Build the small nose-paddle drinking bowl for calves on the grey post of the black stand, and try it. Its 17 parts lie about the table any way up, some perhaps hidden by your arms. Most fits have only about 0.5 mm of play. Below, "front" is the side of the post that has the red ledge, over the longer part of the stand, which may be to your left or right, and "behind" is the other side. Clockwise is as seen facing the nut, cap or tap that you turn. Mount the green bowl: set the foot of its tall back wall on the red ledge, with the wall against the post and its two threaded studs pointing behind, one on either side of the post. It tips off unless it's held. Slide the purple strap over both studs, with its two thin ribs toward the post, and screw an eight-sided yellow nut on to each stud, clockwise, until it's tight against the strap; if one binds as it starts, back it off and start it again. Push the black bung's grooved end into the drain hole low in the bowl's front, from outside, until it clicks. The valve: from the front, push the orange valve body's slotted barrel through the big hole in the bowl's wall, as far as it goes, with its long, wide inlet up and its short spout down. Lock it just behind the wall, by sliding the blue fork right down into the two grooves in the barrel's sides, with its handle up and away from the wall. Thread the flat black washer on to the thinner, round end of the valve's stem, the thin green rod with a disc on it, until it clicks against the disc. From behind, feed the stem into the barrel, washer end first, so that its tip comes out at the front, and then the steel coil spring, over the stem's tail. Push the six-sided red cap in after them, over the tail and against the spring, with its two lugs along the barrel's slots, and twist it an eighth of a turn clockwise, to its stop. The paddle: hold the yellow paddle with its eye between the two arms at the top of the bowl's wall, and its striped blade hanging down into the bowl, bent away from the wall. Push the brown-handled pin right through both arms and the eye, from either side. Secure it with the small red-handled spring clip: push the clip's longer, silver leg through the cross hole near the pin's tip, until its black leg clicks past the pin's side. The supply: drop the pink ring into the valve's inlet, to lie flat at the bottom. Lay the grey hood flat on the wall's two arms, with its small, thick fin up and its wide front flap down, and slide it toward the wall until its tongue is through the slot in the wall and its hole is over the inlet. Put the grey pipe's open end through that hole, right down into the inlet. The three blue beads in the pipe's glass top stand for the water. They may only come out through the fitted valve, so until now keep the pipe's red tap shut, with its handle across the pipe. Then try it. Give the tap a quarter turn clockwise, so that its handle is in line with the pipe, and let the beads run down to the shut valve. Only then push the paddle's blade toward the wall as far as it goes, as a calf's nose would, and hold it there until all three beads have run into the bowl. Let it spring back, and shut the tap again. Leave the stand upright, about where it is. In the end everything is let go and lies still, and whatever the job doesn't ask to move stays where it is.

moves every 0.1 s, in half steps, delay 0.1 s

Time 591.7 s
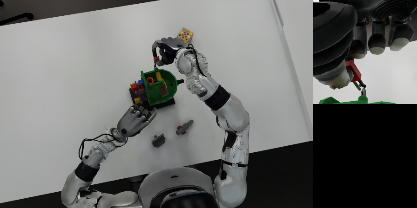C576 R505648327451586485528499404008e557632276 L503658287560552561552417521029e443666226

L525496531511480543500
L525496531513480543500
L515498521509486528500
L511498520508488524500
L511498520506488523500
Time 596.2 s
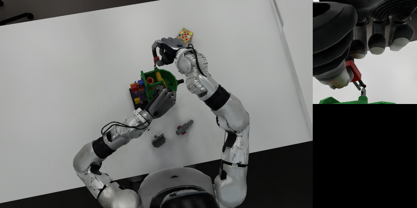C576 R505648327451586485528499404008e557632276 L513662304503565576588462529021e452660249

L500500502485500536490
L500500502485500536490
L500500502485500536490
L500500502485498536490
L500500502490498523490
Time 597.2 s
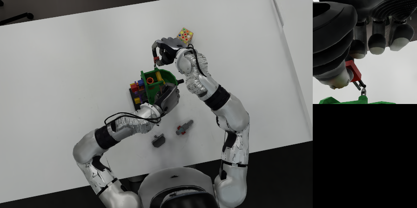C576 R505648327451586485528499404008e557632276 L513662304477570568595500532021e457647256

R500506500
R502508502
R502510502
R504510503
R502510500
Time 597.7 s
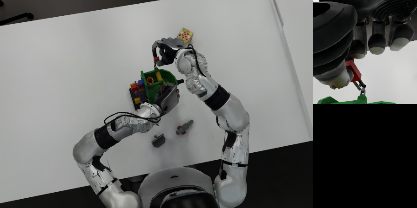C576 R505649327451586485528499404008e557633276 L513662304478571567595500531021e457647256

R502510500
R502510500
R504510503
R502510502
R502510502
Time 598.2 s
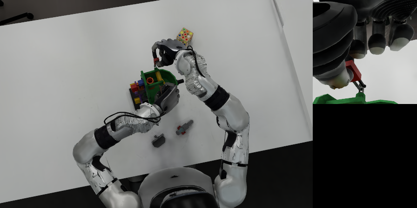C576 R505650327451586485528499404008e557634277 L513662304478571567595500531021e457647256

R502512500
R502510500
R504508503
R504508503
R504508503
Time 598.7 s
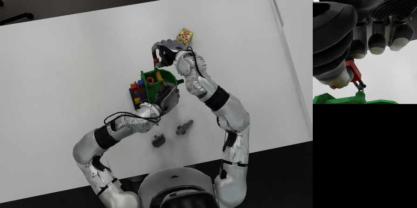C576 R505651327450586485528500404008e558634277 L513662304478571567595500531021e457647256

R502508500
R502508500
R504508503
R504508503
R504506503
R502506500
R502506500
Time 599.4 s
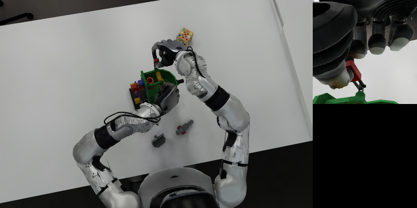C576 R505651327450585485528500404008e558634277 L513662304478571567595500531021e457647256

R502506500
R502506502
R502506502
R502506500
R502506500
R502506500
R502506502
R504504501
R504500501
R504498501
R504492501
R504492501
R504494501
R502496500
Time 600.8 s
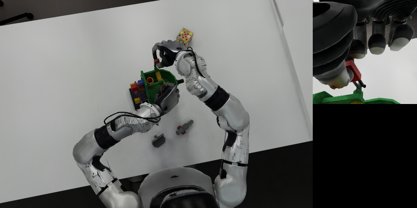C576 R505652327451586485528499404008e558635277 L513662304478571567595500531021e457647256

R502498500
R504498503
R502498502
R502494502
R502492500
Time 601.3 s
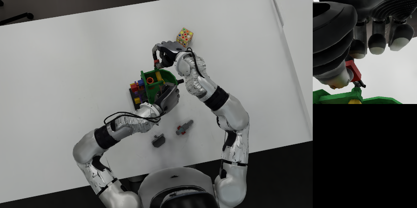C576 R505653327451586484528498404008e558635277 L513662304478571567595500531021e457647256

R502492500
R502492500
R502490502
R502490502
R502490500
R502492500
R500492500
R502494500
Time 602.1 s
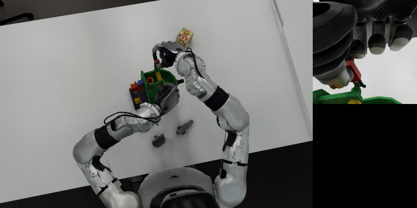C576 R505653327451586484528499404008e558635277 L513662304478571567595500531021e457647256

R502496500
hold
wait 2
R500504500
R500510500
R500514500
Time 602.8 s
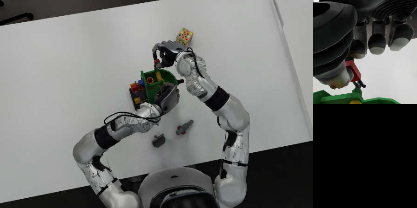C576 R505653327451586485528499404008e558635277 L513662304478571567595500531021e457647256

R500516500
R498520500
R498520500
R500524500
R500522500
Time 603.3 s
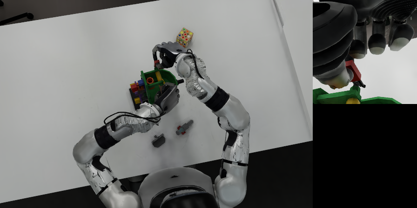C576 R505655327450586486528500404008e559636277 L513662304478571567595500531021e457647256

R500516500
R500512500
R500510500
R500508500
R500508500
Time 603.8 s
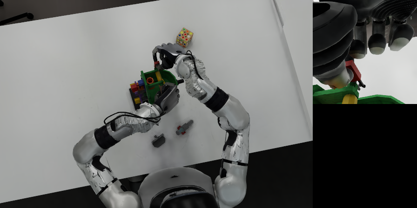C576 R505656327450586485528500404008e559637277 L513662304478571567595500531021e457647256

R500508500
R500506500
R498504500
R498504498
hold
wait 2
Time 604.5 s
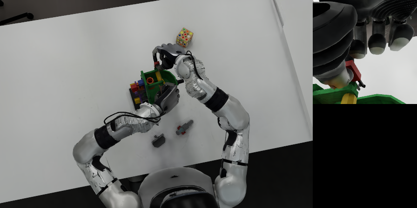C576 R505657327450586485528500404008e559638277 L513662304478571567595500531021e457647256

R500502500500500502514
R500502500500500502512
R500502500500498502506
R494494497
R494492497
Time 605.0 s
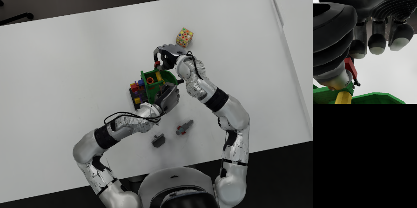C576 R506658327450585485527499404013e560638277 L513662304478571567595500531021e457647256

R496494499
R498496500
R498496500
hold
hold
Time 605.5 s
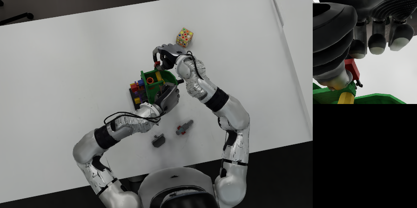C576 R506657327450585485528500404013e560638277 L513662304478571567595500531021e457647256

hold
L500500500500500500514
L500498500500500500513
L500500500500500500505
hold
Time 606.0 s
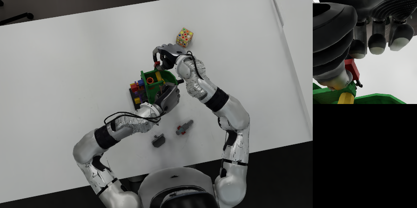C576 R506657327450585485528500404013e560638277 L513661304479571567595499531025e457647256

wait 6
R500484500 L499480496
R500466498 L500460490
R517464495498504500500 L500458480491496496506
R532472494498508500500 L494470475481494491506
R550498481496512497505 L491490472474492487511
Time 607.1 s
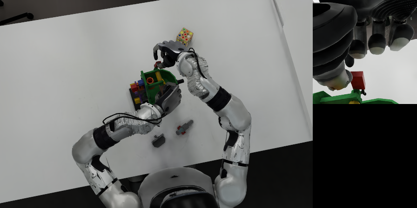C576 R507652327449585486527500404013e561636277 L514656302479572566595500531027e457644256

R558516470498514498505 L489502474472492485510
R555528465498514500500 L490508478474492485505
R546536458498512500500 L490514478474494485509
R545540451498512500500 L492516478474494485509
R548542448498514500500 L492518476472494485505
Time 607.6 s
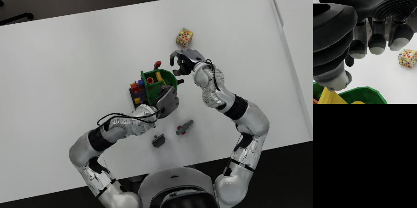C576 R520655321449585491515499401016e573638273 L512657296484585549593497536040e455644254

R527528462500510500500 L495510485481494491500
R523528462500510500506 L493514484481494491509
R532538459500512500506 L491520482479494490509
R544550449498514500500 L490526478474494487505
R527530464500510500500 L495516485481496491500
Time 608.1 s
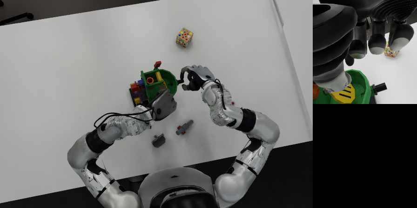C576 R529664312449586495506498400019e582643269 L511661292489593534591496540047e453646253

R527530464502510500500 L495518485481494491509
R533540463502512500500 L493524481479494490509
R543554451500514500500 L490532476474492487505
R528528468502510500500 L493520484483496491500
R531528473502510500506e526512470 L495522485483496491509
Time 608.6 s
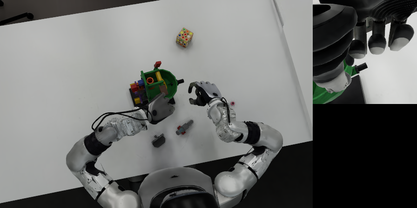C576 R536673303448586499497497400019e588650263 L509666288496598519590495544054e451650250

R541538473502514498506e532510457 L493528481480494488509
R550558458496514499500 L492538476474494487505
R528536470500508502500 L495524485481496491500
R532530479502508500500 L497526485483496491507
R543536485502510500500 L493536481480494488507
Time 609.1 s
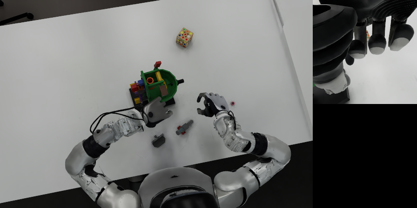C576 R545681297449586504488498401023e595653254 L508671285502600506588495548062e449653247

R559554478500512500500e536472427 L492546476474492487505
R536526492506508501500e523470453 L495530483481496491500
R536522501506506503500 L497532483481498491500
R547534500502508502500 L494542479477496490500
R569548500498512500500 L492554474474494487500
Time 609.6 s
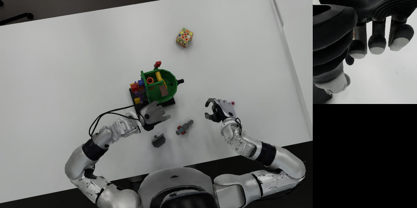C576 R555690294450586508480497402023e600649243 L507678281510599491585495552066e448657244

R541520509506506501500 L495536483481496491500
R544516514506506501500 L495538483481496491500
R556524516504508499500 L494548479479496490500
R576536518501510496500 L493562472474496487500
R552522516502506498500 L495542481481498493500
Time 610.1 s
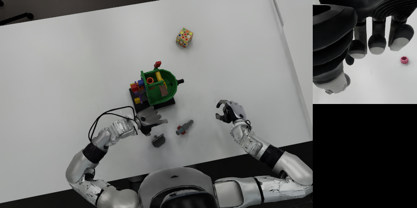C576 R567696296450585513472498404023e601643238 L506688277519595477582497556066e447662240

R554524514499506496500 L495538483485498493500
R564530516494506497500 L497540481483498491500
R576536520495508495500 L498548479481496491500
R559530511495506495500 L499536486487498494500
R550526507495504495500 L498526487491500496500
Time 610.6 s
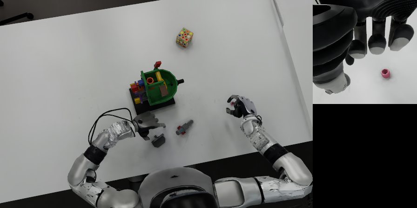C576 R579700302450584518467500406023e601646237 L505697274526590466581499559066e447666237

R544522506495504495500 L500520488491500496500
R543522508495504495500 L500518488492500497500
R538520505495502495500 L500516488492500497500
R533520500495502495500 L500514490494500497500
R529518497495502495500 L502512490494502497500
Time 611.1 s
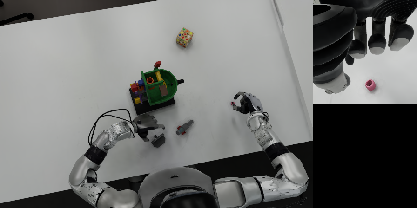C576 R587702306450585519464500407023e601651238 L504700273528588463580500560066e448667236

R525518496495502495500 L502512490
R523516498495502495500 L502510490494502499500
R523516496494502497500 L502510490
R523516496494502497500 L502510490
R519514493494500497500 L502508490
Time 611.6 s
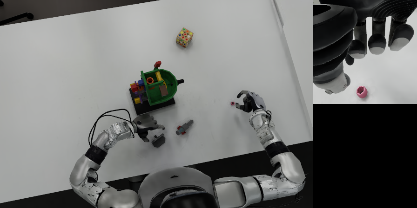C576 R590703308451585520463500407023e601653238 L504702273529587461580500560066e448668236

R512512492495500495500 L502506490
R508512489495500495500 L502506490
R508512489495500495500 L501504492
R508512489494500497500 L501504492
R508510489494500497500 L501502494
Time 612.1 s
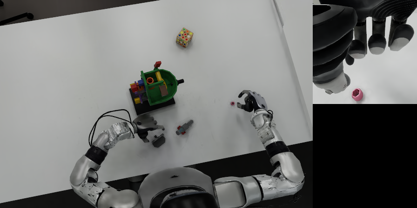C576 R591704308451585520462500407023e601654238 L504702272529587460580501560066e448668236

R506508491 L501502496
R505506493
R503502496
hold
hold
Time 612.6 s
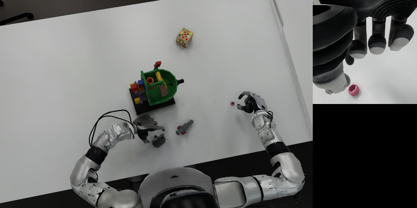C576 R592705307452586518463499407023e601654238 L504703272529587460580501559066e448668236

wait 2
R496516501
R489534504500498500500
R487536506
R491534504
R491528504
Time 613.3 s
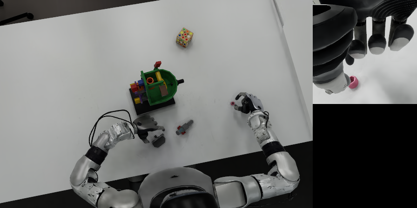C576 R590710307452586517463498407023e600658239 L504703272529587460580501559066e448668236

R491524504
R493514503502498500496
R496506501
R495500503
R495500503
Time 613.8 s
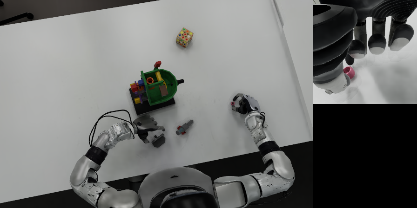C576 R590713307452586517464498407023e599661240 L504703272529587460580501559066e448668236

R493500503
R493500503
R496500501500500500495
R498500502500500500495
hold
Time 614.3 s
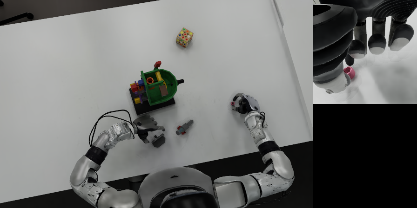C576 R590714308452586518464499407019e599661240 L504703272529587460580501559066e448668236

hold
hold
hold
R500500500500500500484
R500500500500500500484
R500500500500500500492
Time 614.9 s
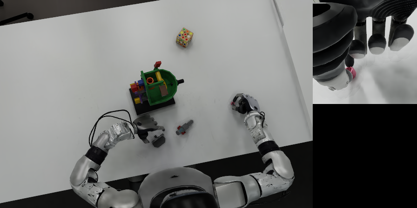C576 R589713308452586518464499407012e599661240 L504703272529587460580501559066e448668236

R500500500500500500492
R500500500500500500492
R500484500
R500468500
R498444500
R498426502
R496446501
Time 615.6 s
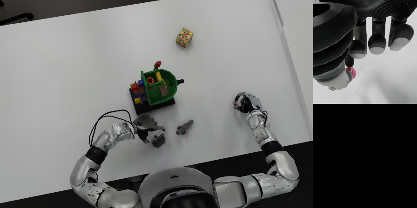C576 R590708307454587517464499407012e600657239 L504703272529587460580501559066e448668236

R491474503
R495492503
R502494502
R502494502
R502494502
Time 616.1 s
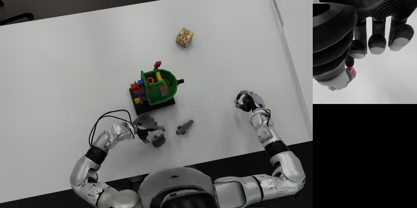C576 R589703308453586517464499407012e601653239 L504703272529587460580501559066e448668236

R502496500
hold
hold
hold
hold
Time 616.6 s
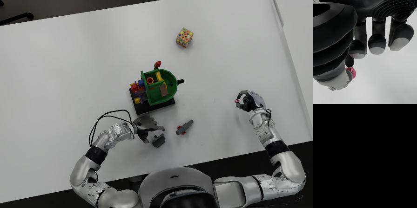C576 R589702308452586517464499407012e601652239 L504703272529587460580501559066e448668236

hold
R471490501500492500492
R443480502500484500492
R422476502500478500492
R447488499498486498492
R439476499499482496492
R420460502498476498492
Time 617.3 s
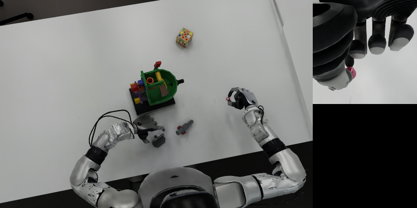C576 R578697309449585513474500404012e600651241 L504703272529587460580501559066e448668236

R401440507500470498492
R403436507499470496492
R406434505497472495492
R409432506497474495492
R414434505497474493492
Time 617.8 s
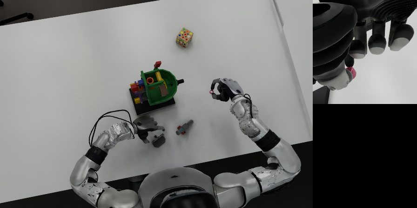C576 R556681312447585504496502400012e597651249 L504703272529587460580501559066e448668236

R415434507497476493492
R413434507497476493492
R413434509497476493492
R413438511499478494492
R410440512499478496492
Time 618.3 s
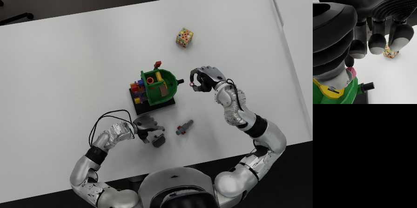C576 R534663313448585492518502402011e588648264 L504703272529587460580501559066e448668236

R417452509499480496492
R425462509501484496492
R430468508501484496492
R456478506503490496492
R454482506503490496492
